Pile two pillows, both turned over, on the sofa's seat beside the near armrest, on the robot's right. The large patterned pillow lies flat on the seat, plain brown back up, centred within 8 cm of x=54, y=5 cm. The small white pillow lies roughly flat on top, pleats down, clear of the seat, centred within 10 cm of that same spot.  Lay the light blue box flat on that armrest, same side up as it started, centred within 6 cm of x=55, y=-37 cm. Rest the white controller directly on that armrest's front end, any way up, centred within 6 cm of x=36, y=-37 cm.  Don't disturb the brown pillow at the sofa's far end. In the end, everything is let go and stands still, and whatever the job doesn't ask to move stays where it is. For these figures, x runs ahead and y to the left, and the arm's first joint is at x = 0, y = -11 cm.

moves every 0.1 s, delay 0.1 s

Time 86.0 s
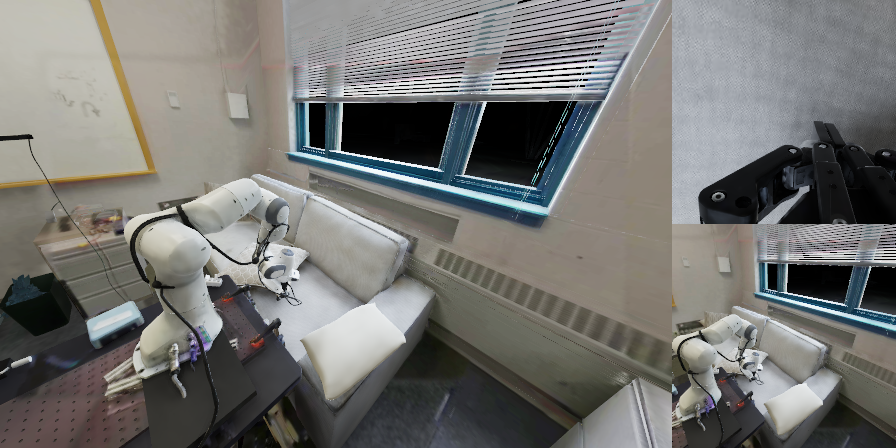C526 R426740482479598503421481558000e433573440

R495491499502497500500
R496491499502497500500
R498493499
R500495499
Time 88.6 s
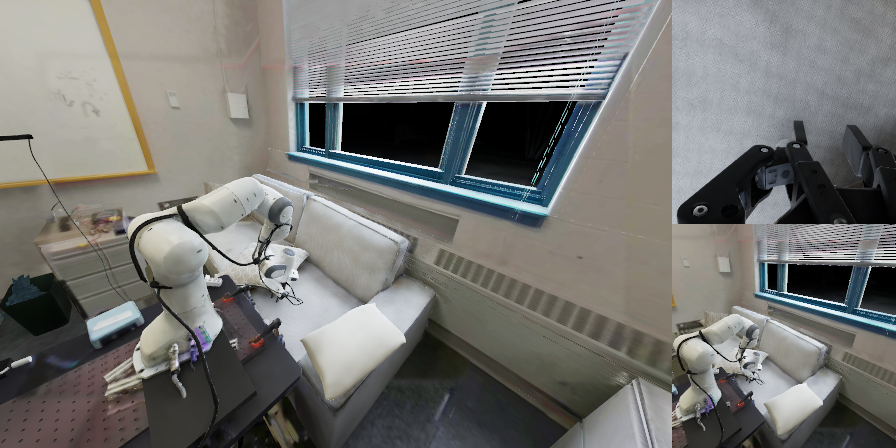C526 R421736477469595500415473546036e439570436

R482456470493465519540
R478459478492461515536
R475464487491458511526
R475471494491456507517
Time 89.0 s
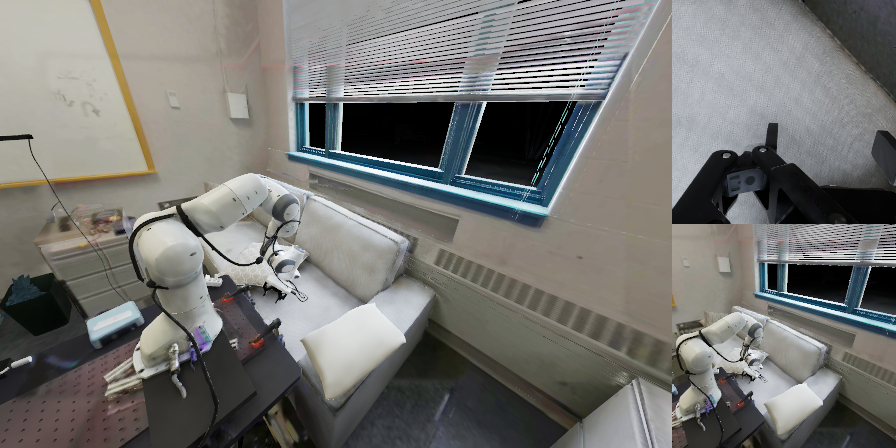C526 R417727469454587482411457518075e444564432

R479476498491456504508
R482480500491456502500
R486482501490456501500
R488482503490456501500
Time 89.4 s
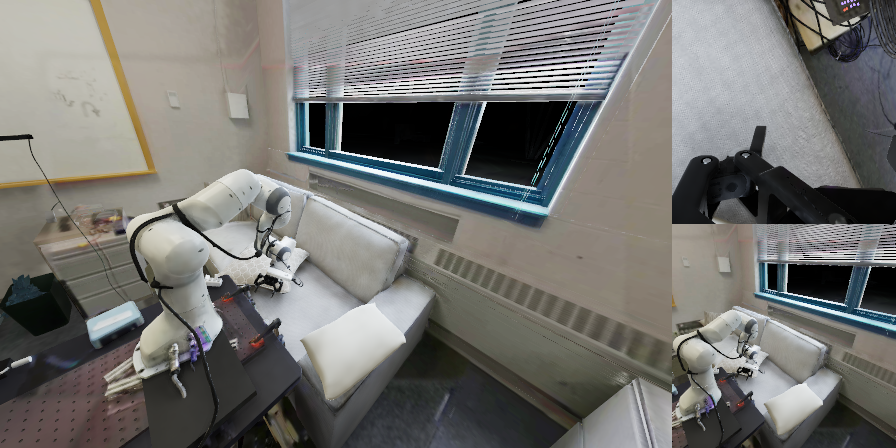C526 R408720468463583458414452483087e433562438

R490483504491456501500
R489486505491456501500
R489487505491456501500
R489488506490456501500
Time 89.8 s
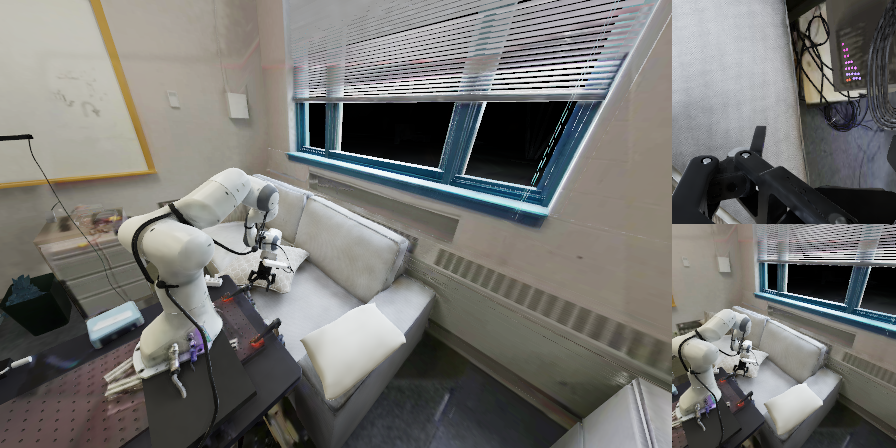C526 R402715470489578438432449447087e418564445

R488488507490457501500
R487488508489457501500
R486488508489457500500
R485488509489457500500
